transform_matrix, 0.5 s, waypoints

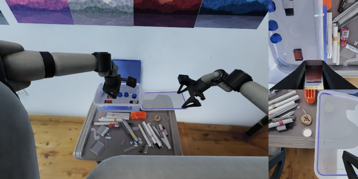R 486 -173 143, 0 55 -83, 100 0 0, 89. L 504 153 146, 2 -4 -100, -100 6 -2, 25. Base. Camera 63 60 629, 71 0 -71, 1 -100 1
right matrix: 0.002 1.000 -0.003 0.486 0.833 0.000 0.553 -0.173 0.553 -0.004 -0.833 0.143; gripper: 0.089
left matrix: -0.063 -0.998 0.017 0.504 -0.997 0.062 -0.043 0.153 0.042 -0.020 -0.999 0.146; gripper: 0.025
base: 0.000 0.000 0.000

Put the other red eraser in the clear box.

right matrix: 0.009 1.000 0.003 0.486 0.833 -0.009 0.553 -0.173 0.553 -0.002 -0.833 0.143
left matrix: 0.034 -0.999 -0.005 0.560 -0.997 -0.033 -0.065 0.148 0.064 0.007 -0.998 0.077; gripper: 0.000
